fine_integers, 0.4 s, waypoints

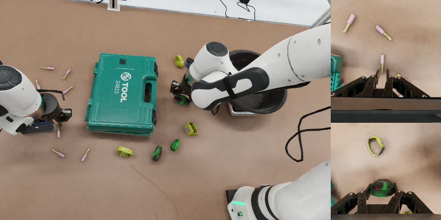R 442 -270 18, 0 0 -100, -38 -92 0, 62. L 318 230 21, -1 1 -100, -18 98 1, 23. Camera -1 -2 851, 42 -20 -89, -6 -98 20
44198,-26991,1794,30802,-6105,-27,6174,31779,22975,2127,2865,-31234,-157,2302

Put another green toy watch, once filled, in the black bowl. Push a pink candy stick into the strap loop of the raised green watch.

44187,-26990,1776,30805,-6102,-25,2184,31817,22947,1632,2873,-31287,-45,15
